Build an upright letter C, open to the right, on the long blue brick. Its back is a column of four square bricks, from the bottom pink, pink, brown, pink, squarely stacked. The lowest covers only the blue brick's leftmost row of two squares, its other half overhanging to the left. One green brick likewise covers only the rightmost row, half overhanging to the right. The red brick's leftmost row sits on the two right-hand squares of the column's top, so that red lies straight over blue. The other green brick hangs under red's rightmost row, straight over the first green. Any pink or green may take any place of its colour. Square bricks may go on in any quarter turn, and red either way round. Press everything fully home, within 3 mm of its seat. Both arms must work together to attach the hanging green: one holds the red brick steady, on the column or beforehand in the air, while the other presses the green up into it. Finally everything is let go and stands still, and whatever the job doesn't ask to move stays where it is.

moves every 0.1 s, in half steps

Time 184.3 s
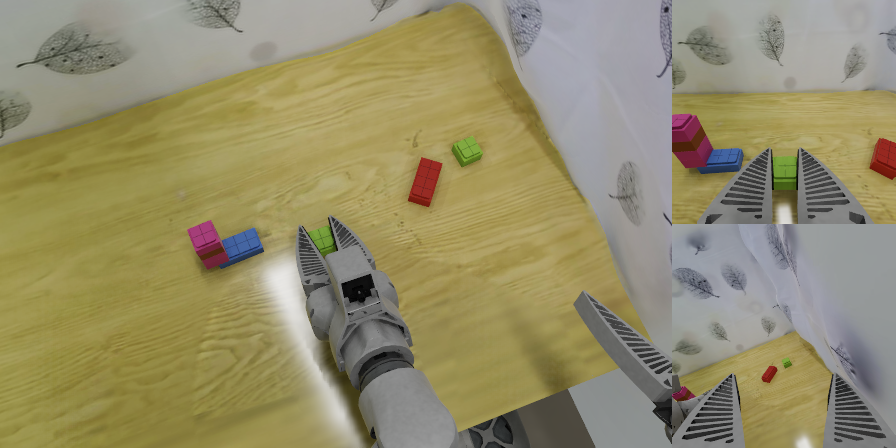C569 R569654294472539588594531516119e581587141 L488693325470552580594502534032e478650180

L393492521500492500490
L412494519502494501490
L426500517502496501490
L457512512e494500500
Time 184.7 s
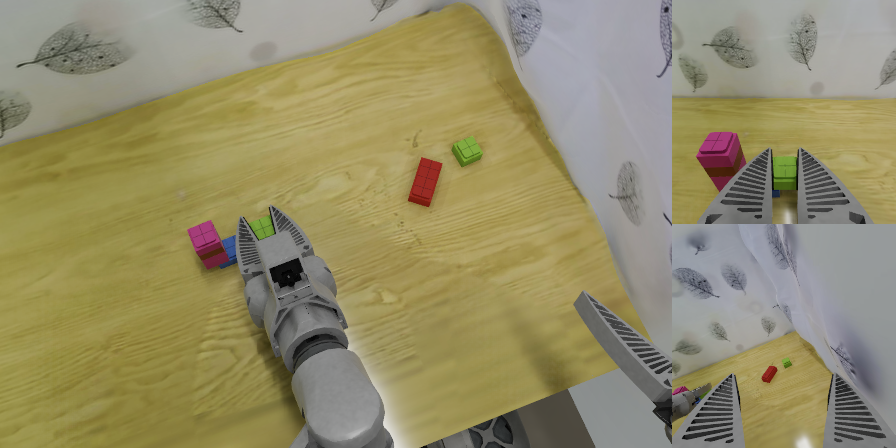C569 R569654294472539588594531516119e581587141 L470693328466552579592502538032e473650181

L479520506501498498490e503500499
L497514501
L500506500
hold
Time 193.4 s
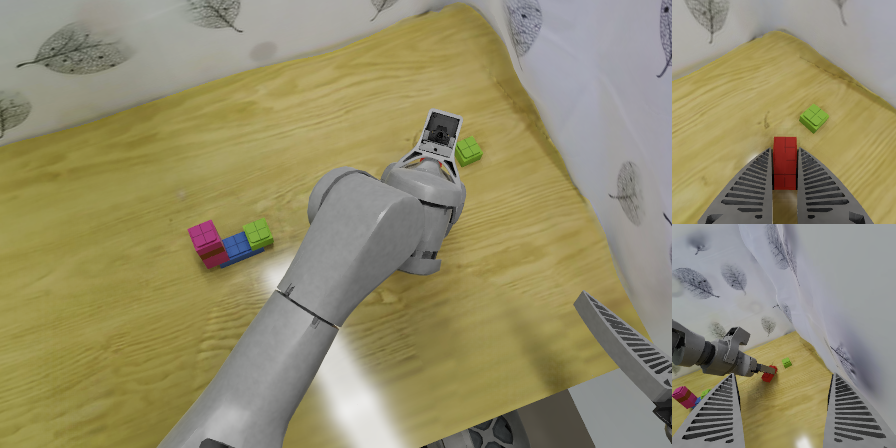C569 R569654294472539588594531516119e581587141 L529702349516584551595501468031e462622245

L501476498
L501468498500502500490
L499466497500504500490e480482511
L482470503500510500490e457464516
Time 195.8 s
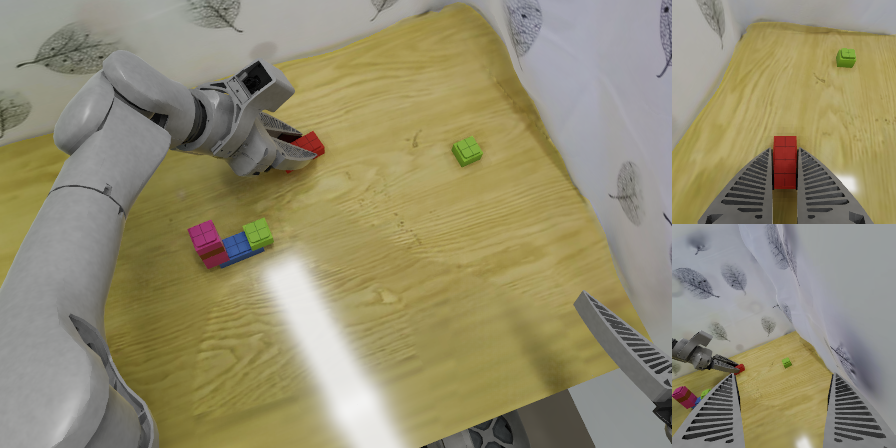C569 R569654294472539588594531516119e581587141 L485703360545584529553501415031e454589261

hold
hold
L500500500500502500519
L500500500500502500519
L500500500500500500518e490500497
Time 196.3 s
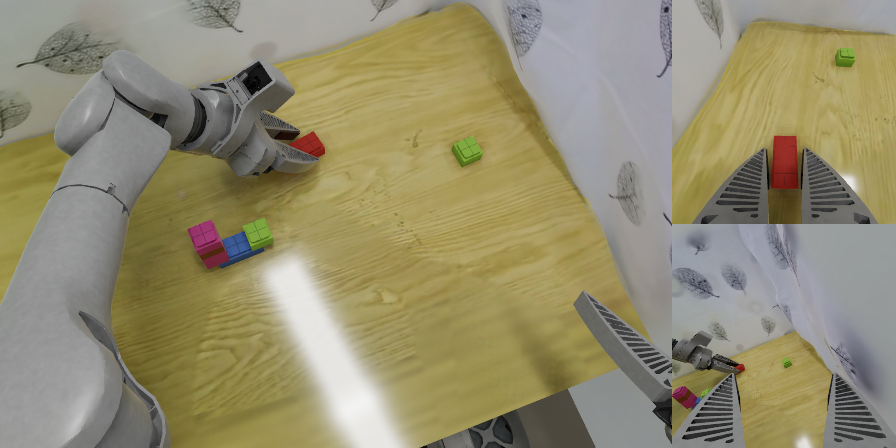C569 R569654294472539588594531516119e581587141 L485702360545584529553501415046e456589261

Le485500495
L500508492
hold
L498494508
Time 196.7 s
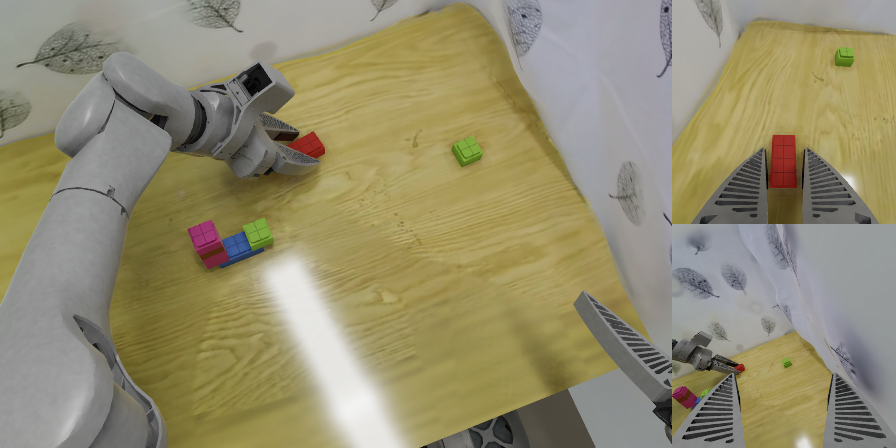C569 R569654294472539588594531516119e582588141 L485703359546584529553501415048e453589260

R491516522499498496495 L496480501
R482532545500498492495 L492468493
R466550577502496488486e555632544 L480458492499496502500
R453560596500494487489e562660570 L477452493501494503500
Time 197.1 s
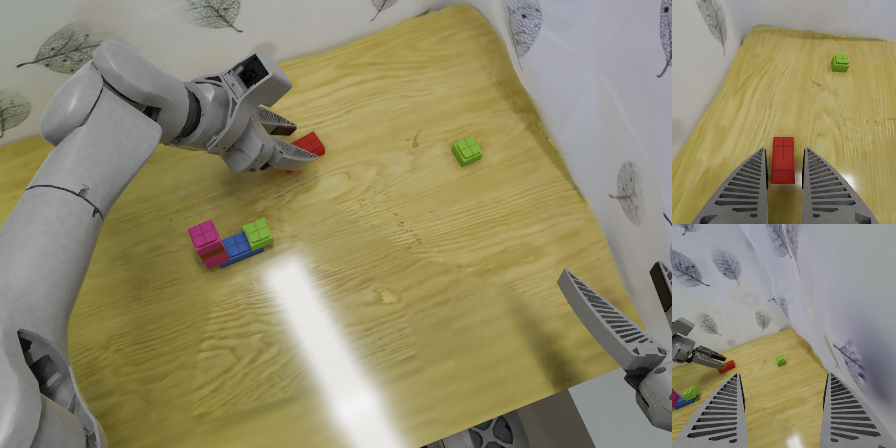C569 R567663303474542587595525516105e586604147 L484697358545584529553501415048e444588256

R440564611500490485483 L485462495501486503500
R442566618503490484489 L486476498501476503500e447488469
R446566621503492482482 L494490494499470502500e457500470
R447566622502494482488 L491494495501468504500
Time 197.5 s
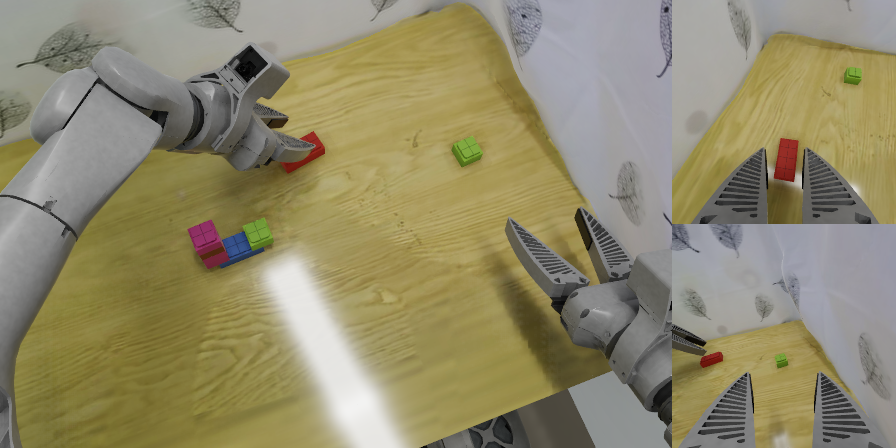C569 R557679325475546585597514521080e589631168 L483691359538584538567503426048e434587251

R449564618502494482483 L496500492499466504500
R452562615501492484490 L500506487499464504500
R459552598500494485487 L501504490499462504500
R467542586502496488493 L503508484497462503500
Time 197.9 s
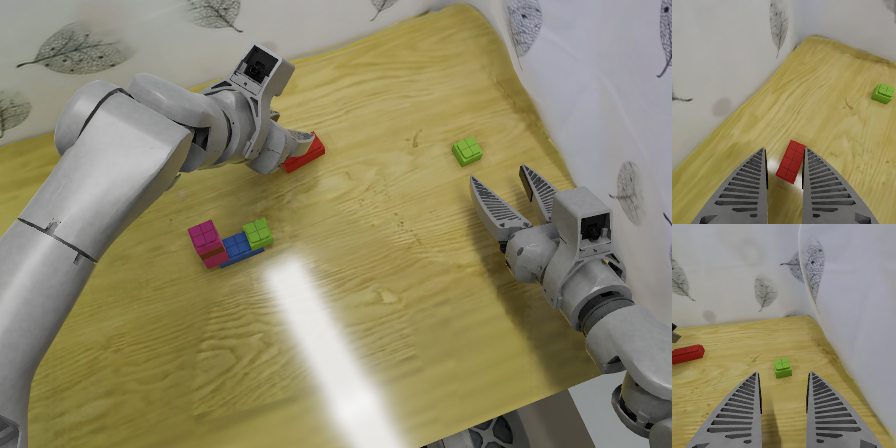C569 R548692344477549584597504525060e586645189 L481689360524584548585506447048e432594246

R473532565501496490492 L509510484499462504500
R481522553502498492500 L513512485501462503500
R489508530 L516514482504462501505
R496498513 L518514483506462500505
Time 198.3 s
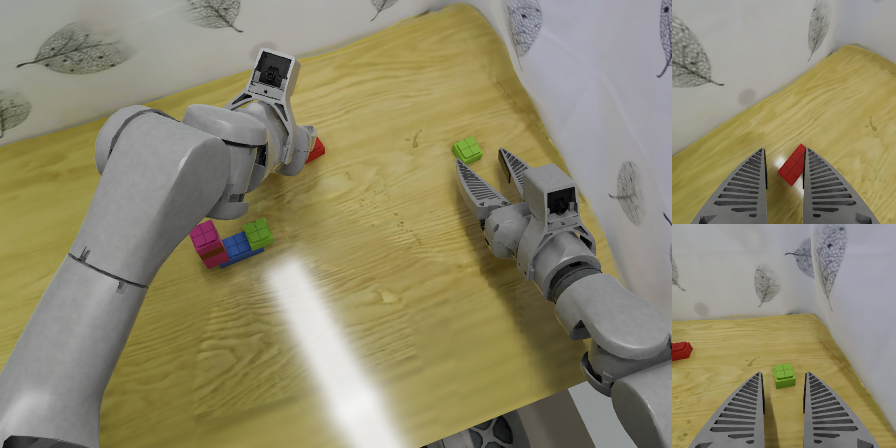C569 R545697352477550584597500526054e584648198 L480688360507582556596510475051e437608242

R498494506 L522514482509462499508e541580469
R499496504 L524510484511462497506e544574467
R499496504 L512500495518460497509
R499496504 L514500494518460497506
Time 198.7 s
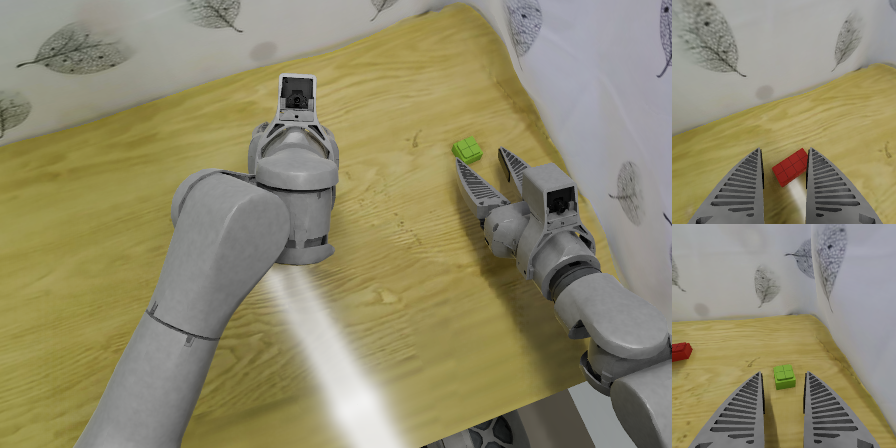C569 R545697352478549584597500526054e584648198 L482688358490576564599511503060e446624235

R499496504 L513500492520460498509
L512496495522460496507e596578454
L514500494520462496510e616576450
L529512486517464493507
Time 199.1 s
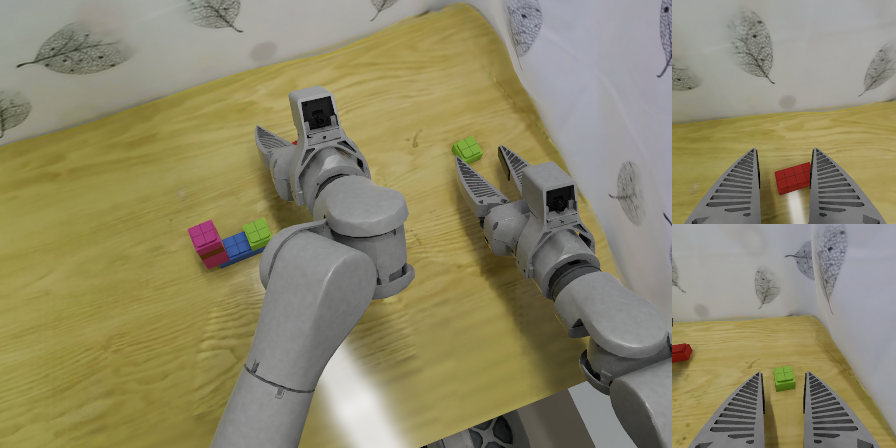C569 R545696352478549584597499526054e584648198 L482686358470566569594508533071e463636228

L526516489514468494508
L511516493514472496505
L508522494509478497505
L504528493507482498500e557508486
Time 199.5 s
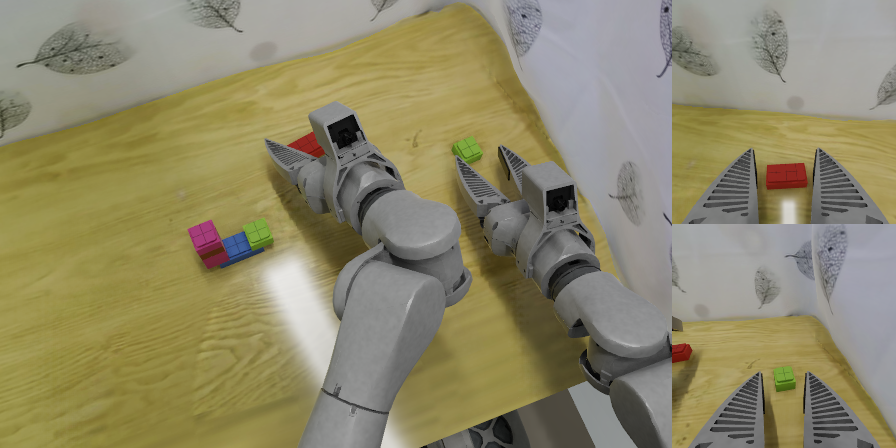C569 R545696352478549584597499526054e584648198 L484689358459560569587503549078e477640225

L504528495503490497500e544508486
L508530494
L501518496
L494508498
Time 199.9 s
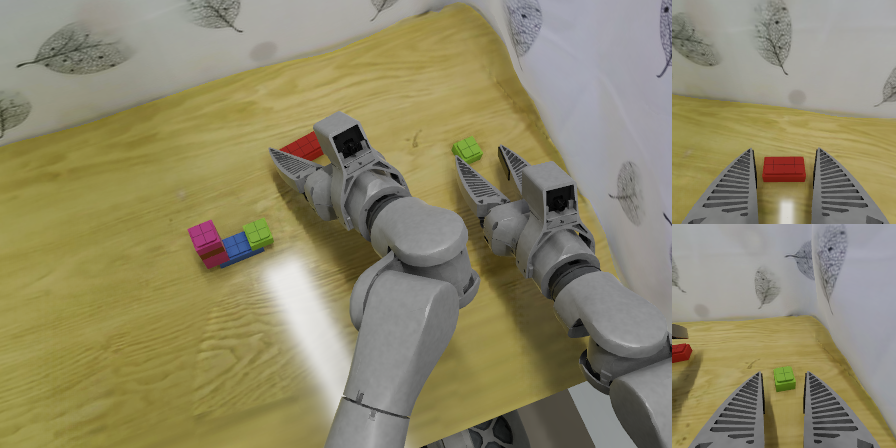C569 R545696352478549584597499526054e584648198 L485693357458560568586501552079e481641223

L494502498
L494502498
L494502498
L494502498
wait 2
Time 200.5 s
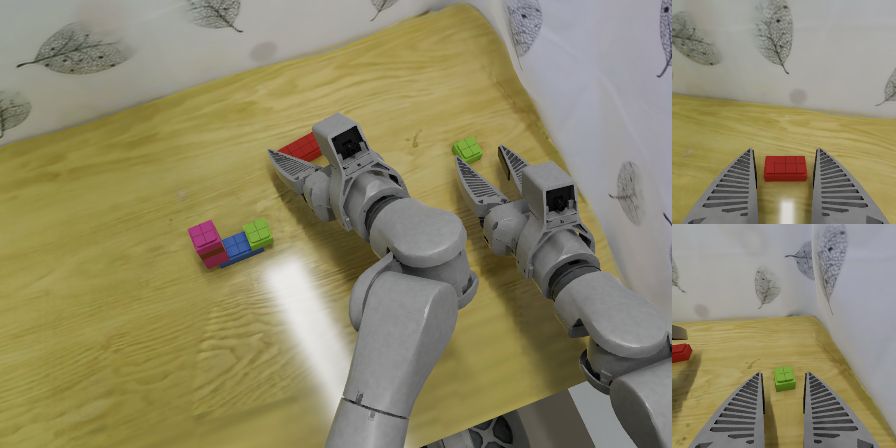C569 R545696352478549584597499526054e584648199 L484693357458560568586501552079e481641223

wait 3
R499522510 L495520511
R496542520 L492542520
R494542519 L490544518
R495532515 L493534515
